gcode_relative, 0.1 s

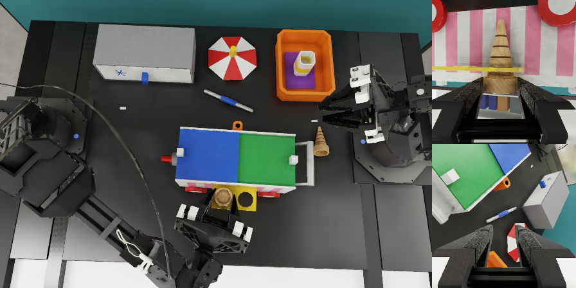R 0 -207 231, 0 82 -58, 50 50 71, 28. L -164 -7 125, 83 -26 -50, 29 96 -1, 38. Camera -219 13 791, 26 0 -97, 3 -100 1

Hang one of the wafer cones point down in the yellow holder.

T1 G91 G1 X0.0 Y0.0 Z0.0 A0.0 B0.0 C0.0 S28.8
T2 G91 G1 X0.0 Y-0.2 Z0.5 A-0.2 B0.0 C0.1 S53.1
